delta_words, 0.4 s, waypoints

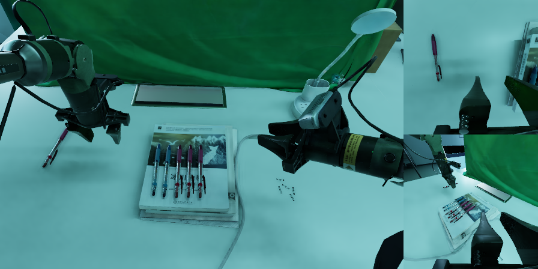R 147 347 329, -71 39 59, 64 1 77, 35. L -208 435 390, -1 99 12, 100 1 -4, 56. Camera 518, 3 73 68, 100 -4 0

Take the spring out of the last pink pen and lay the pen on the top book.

R right 0 tipaway 0 open 1 L left 149 down 50 away 45 tipaway 1 cw 2 tipright 1 open 1
